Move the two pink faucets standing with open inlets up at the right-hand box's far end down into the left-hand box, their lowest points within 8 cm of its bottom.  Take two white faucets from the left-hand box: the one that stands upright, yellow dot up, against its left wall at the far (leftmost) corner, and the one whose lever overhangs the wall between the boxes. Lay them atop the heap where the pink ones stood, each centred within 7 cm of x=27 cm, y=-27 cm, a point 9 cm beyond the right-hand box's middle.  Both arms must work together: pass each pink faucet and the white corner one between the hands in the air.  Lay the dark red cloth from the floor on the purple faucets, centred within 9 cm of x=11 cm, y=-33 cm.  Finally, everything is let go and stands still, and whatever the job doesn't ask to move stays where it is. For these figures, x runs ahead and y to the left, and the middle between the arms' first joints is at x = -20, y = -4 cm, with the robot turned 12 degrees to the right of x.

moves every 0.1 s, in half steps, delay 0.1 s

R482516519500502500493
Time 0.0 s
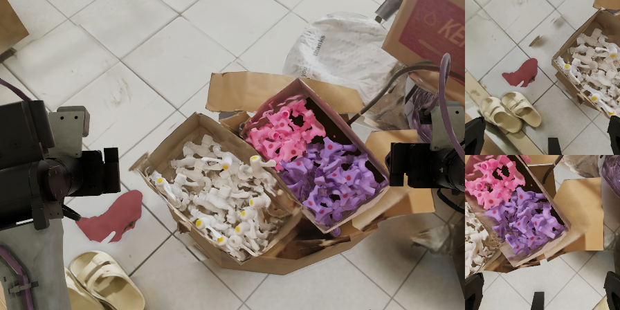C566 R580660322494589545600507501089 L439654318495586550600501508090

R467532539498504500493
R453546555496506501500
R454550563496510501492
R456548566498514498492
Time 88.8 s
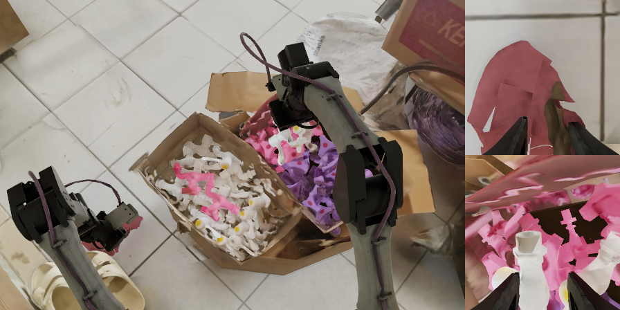C566 R535723375489599512594506535035 L419797327526594523572497431027

R563370461508498503500 L482378488502506500490
R582364447506498501500 L498356472
R591362437506496501500 L490334487502500498490
R588370432506494503500 L496328501
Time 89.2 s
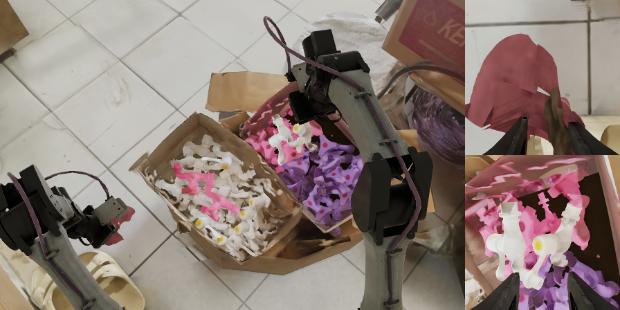C566 R546707372489598515594505533035 L417779325525594523572498430027

R585380424506492503500 L512332498502498498490
R582390418509492505500 L527338490499496494490
R581396414513494506500 L537340487497494490490
R570410420515494508500 L541358487497494490490
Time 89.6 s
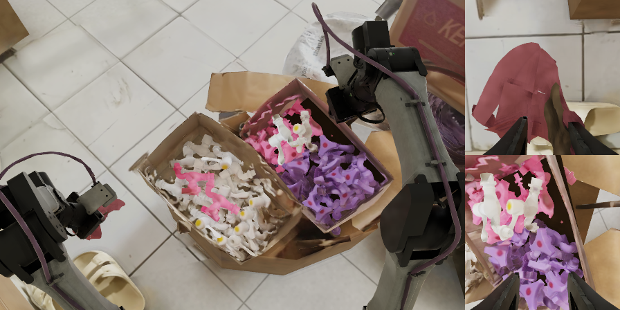C566 R561691363489598519595505531035 L417754326523594526573502432027

R557420430517492508500 L539376487497494490490
R545432442519492508500 L538390485494494489490
R528448454515490506500 L532416486494494489490
R528448456517492506500 L527412492499494492490
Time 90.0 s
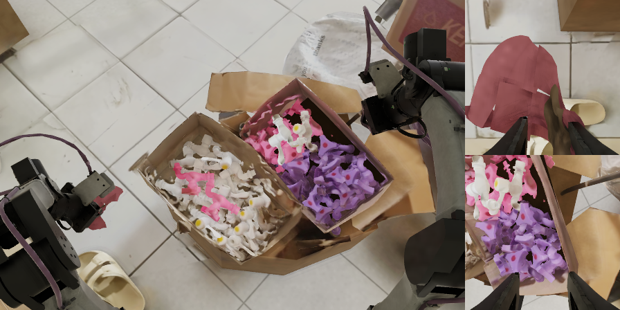C566 R573682353487596525595505530035 L421737325524594525575499433027

R534444455519492508500 L522400501501494494490
R543440446521494507500 L523384505505496495490
R532442455521494505500 L517396510506496497490
R528442454523492505500 L523398505505496495490
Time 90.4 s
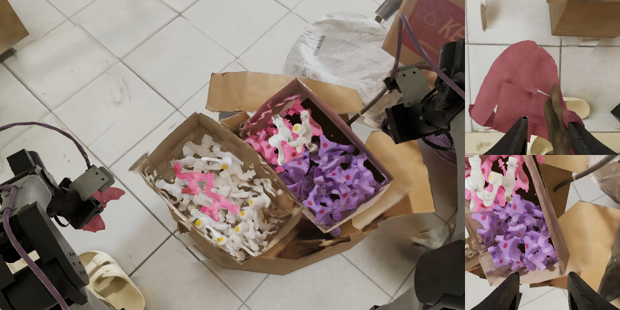C566 R582677347485594530595506529035 L423725324525594524576497435027

R530444452521492507500 L528400500503494494490
R535444447523492507500 L532390500503494494490
R528448454519494506500 L526402501505496495490
R524448450519492506500 L533404502505494493490
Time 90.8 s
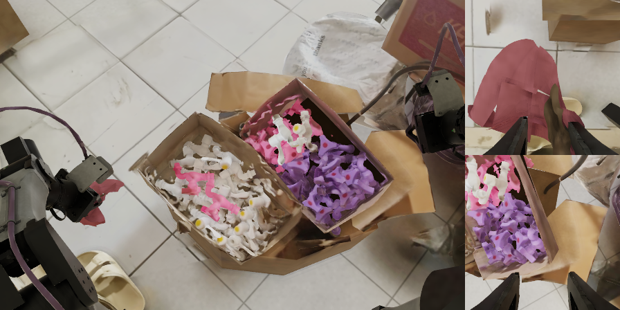C566 R590670341483591538596506528035 L426714325525594524578496437027

R525446448521490507500 L540406501503490492490
R532442441523490509500 L549398504503488492490
R522448451521492505500 L539414505507490493490
R492458471516488502500 L547416504507488493490
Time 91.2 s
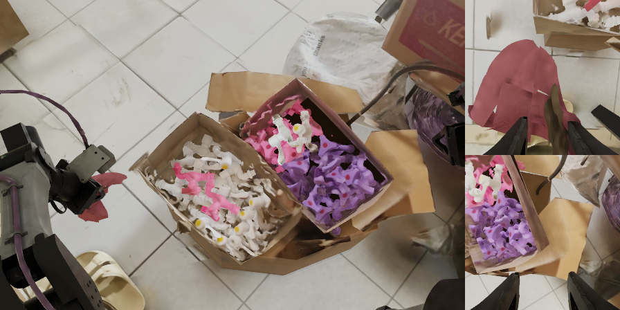C566 R598666336481588544596507527035 L430705325525594524579494439027

R472466488512486500500 L557420504505484489490
R471470492510488501500 L566414509505482489490
R477472491510490501500 L575414514507478489490
R479472491510492501500 L579420516509474489490
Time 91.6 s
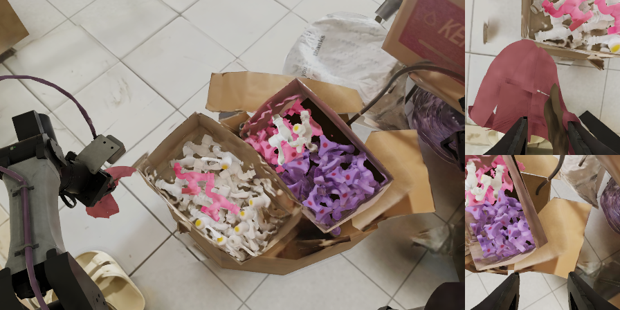C566 R600664333480587546596507528035 L439696327527593525583491444026

R479470493510492501500 L585426515506472487490
R481472492510494499500 L558438512507476489490
R481472492510494499500 L556442515509474491490
R483472492510494499500 L563444518509472491490
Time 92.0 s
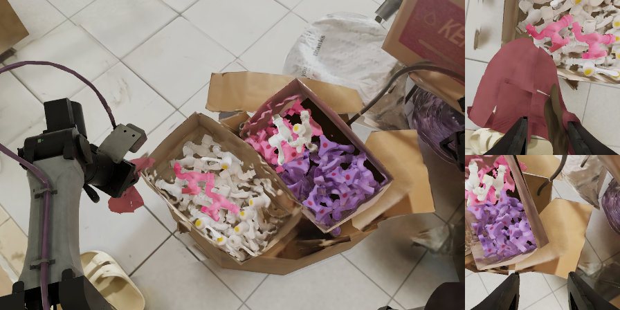C566 R600664333479586546595508529035 L450690328528592526587487452026

R483472492510494499500 L578440522509470491490
R483472492510494499500 L563444522511474492490
R483472492510494499500 L556444527513470492490
R481472492510494499500 L558444529513466492490
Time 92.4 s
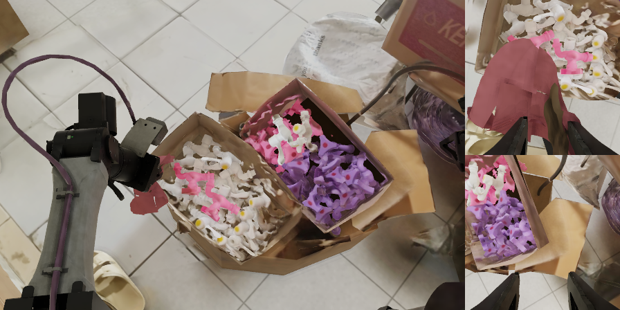C566 R600664333479586546595508529035 L462687329530592525590482460026

R483474492508496499500 L571440531515466492490
R487480494506496499500 L558440529515472494490
R490490497 L556442529517468492490
R492492499 L561444530517466492490
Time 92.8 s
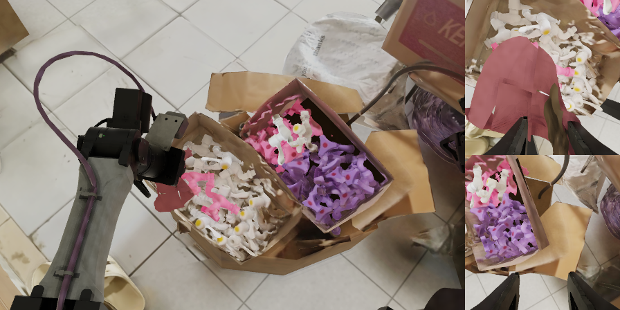C566 R599662332479585548595506531035 L474685331530591528594478472026

R492492499 L573444531517464490490
R494492499 L559444531517472492490
R494492499 L557448533517468490490
R494492499 L561456534515466490490
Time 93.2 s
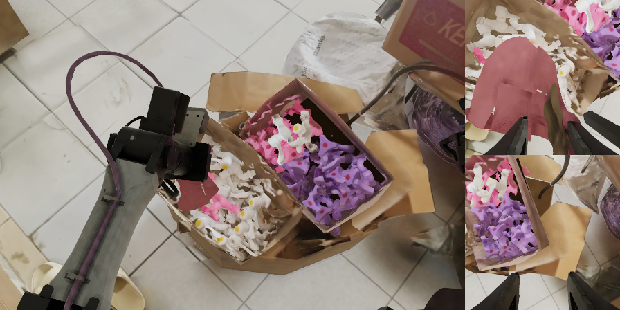C566 R598662332479585548595506531035 L485682331529590532595475483026

R494492499 L575462532513464488490
R494492499 L565466530513470488490
R494492499 L561466532513468488490
R496492501 L565464534513466488490
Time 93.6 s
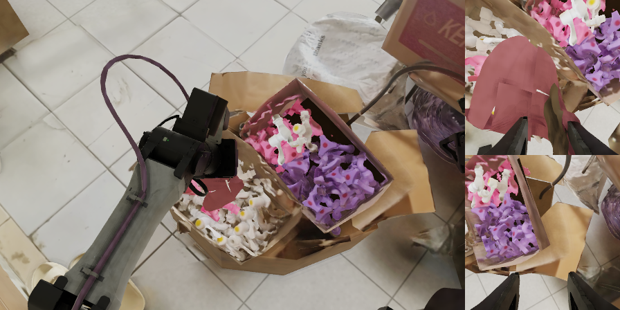C566 R598662332479585548595506531035 L496681332528590534596473493026

R496494501 L577464536515464488490
R498496500 L567464531515470488490
L565466532515468488490
L567464531514466486490
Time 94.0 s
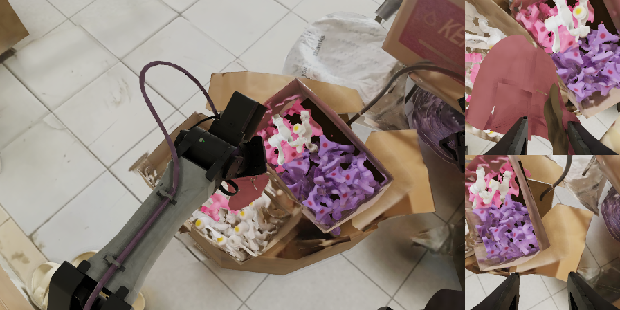C566 R598661332478585549595506532035 L509682333526589537595470506026

L579464536514464486490
L566466529512470486490
L565466530512468486490
L566466529512466486490
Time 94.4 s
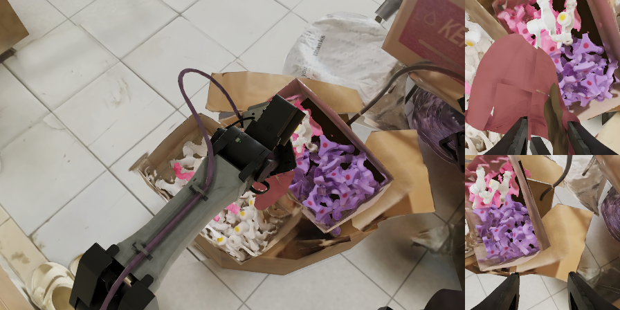C566 R598661332478585549595506532035 L520682334525588540593466517026

L579464530512464486490
L566468524512470486490
L561472520511470488490
L559472522509466489490
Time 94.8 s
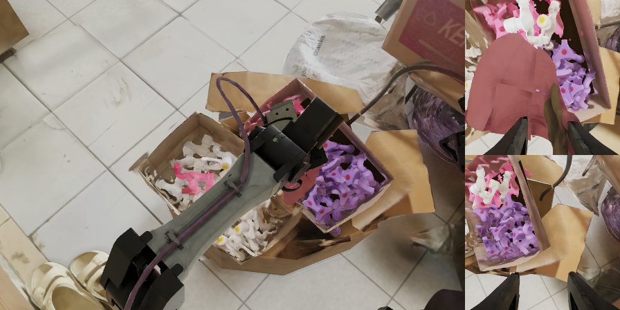C566 R598661332478585549595506532035 L532682335524587544589462526026

L572468527510466487490
L559472520509470489490
L546476514507472491490
L534476516507474493490
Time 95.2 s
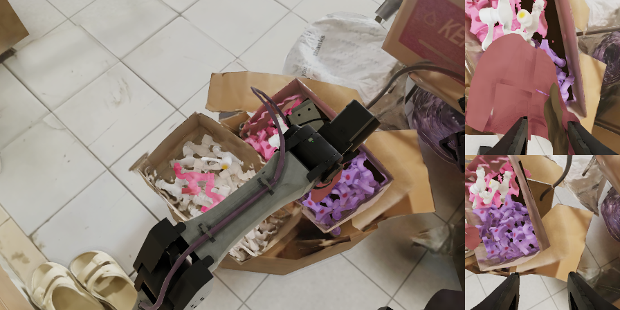C566 R598661332478585549595506532035 L545682336523585547582457538026

L530474516507476495490
L522476515507480495490
L517478510506484497490
L513478508506486497490
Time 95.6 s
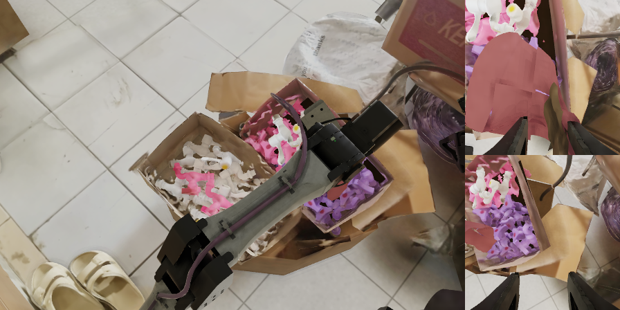C566 R598661332478585549595506532035 L552682337521584549577454545026

L510478511508488499490
L510478511508488499490
L508480511508490499490
L510478511508490499490
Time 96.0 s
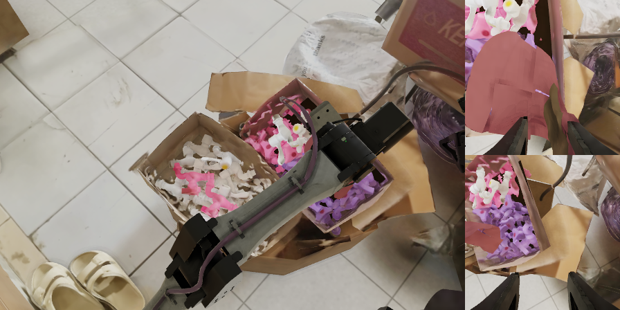C566 R598661332478585549595506532035 L555682337520584550574454548026

L505480509506490499490
L499478510508492499490
L495480509508494501490
L491480507508496501490
